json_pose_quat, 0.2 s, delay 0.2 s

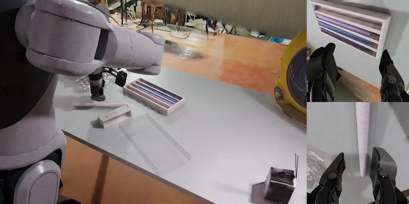R 340 108 56, 14 9 -99, -82 -55 -17, 40. L 506 119 135, -6 -59 -81, 7 81 -59, 62. Camera -254 -623 665, 66 49 -57, 60 -80 0
{"right": {"position": [0.340, 0.108, 0.056], "rotation": [0.075, -0.879, 0.468, -0.042], "gripper": 0.040}, "left": {"position": [0.506, 0.119, 0.135], "rotation": [0.018, -0.041, -0.950, 0.309], "gripper": 0.062}}

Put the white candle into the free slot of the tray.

{"right": {"position": [0.337, 0.109, 0.029], "rotation": [0.075, -0.884, 0.460, -0.041]}, "left": {"rotation": [0.017, -0.041, -0.950, 0.309], "gripper": 0.060}}
